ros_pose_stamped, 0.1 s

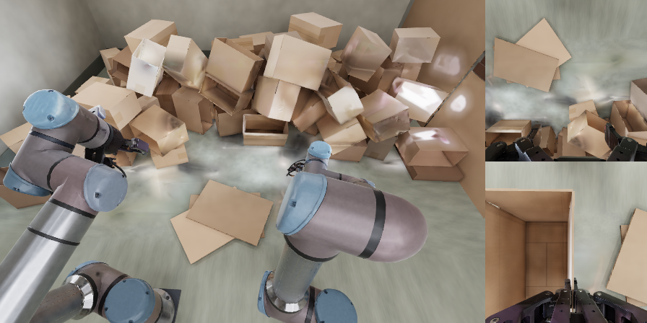R 464 -278 178, 0 1 -100, 0 100 1, 3. L 369 336 543, 48 -2 -88, 1 100 -2, 88. Camera -116 -35 1074, 66 3 -75, 5 -100 0
right_pose: {position: {x: 0.4640, y: -0.2777, z: 0.1778}, orientation: {x: -0.002, y: -1.000, z: -0.003, w: 0.000}}
right_gripper: {position: 0.0034}
left_pose: {position: {x: 0.3693, y: 0.3360, z: 0.5430}, orientation: {x: 0.001, y: 0.969, z: -0.009, w: 0.248}}
left_gripper: {position: 0.0876}

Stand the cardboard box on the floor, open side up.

right_pose: {position: {x: 0.4639, y: -0.2784, z: 0.1738}, orientation: {x: -0.003, y: -1.000, z: -0.003, w: 0.000}}
right_gripper: {position: 0.0000}
